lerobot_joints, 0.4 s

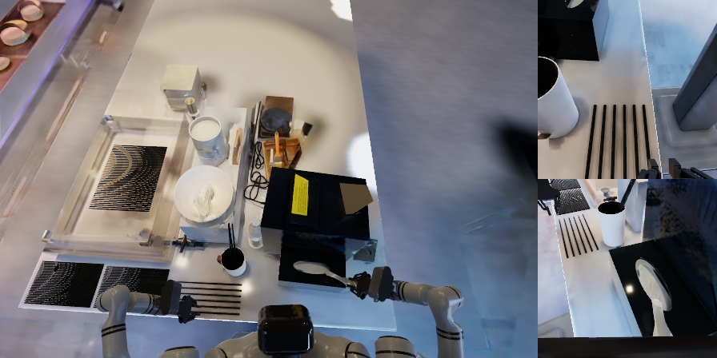R joints -15 86 -68 -117 -92 -94 120, 216 -257 180, 27 51 -82, 89 -45 1, 18. L joints 7 -85 77 87 97 103 -79, 155 300 104, -4 -55 -84, -100 7 0, 18. Camera 55 35 1245, 49 -1 -87, -4 -100 0
{"right_j1.pos": -14.6, "right_j2.pos": 85.5, "right_j3.pos": -67.9, "right_j4.pos": -116.7, "right_j5.pos": -91.6, "right_j6.pos": -94.4, "right_j7.pos": 120.1, "right_grip.pos": 28, "left_j1.pos": 7.2, "left_j2.pos": -84.9, "left_j3.pos": 76.9, "left_j4.pos": 87.1, "left_j5.pos": 97.0, "left_j6.pos": 103.4, "left_j7.pos": -79.3, "left_grip.pos": 28}

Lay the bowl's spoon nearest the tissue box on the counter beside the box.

{"right_j1.pos": -20.8, "right_j2.pos": 84.0, "right_j3.pos": -61.1, "right_j4.pos": -93.9, "right_j5.pos": -90.5, "right_j6.pos": -93.4, "right_j7.pos": 101.8, "right_grip.pos": 0, "left_j1.pos": 6.4, "left_j2.pos": -91.0, "left_j3.pos": 83.1, "left_j4.pos": 78.9, "left_j5.pos": 106.3, "left_j6.pos": 94.4, "left_j7.pos": -71.5, "left_grip.pos": 28}
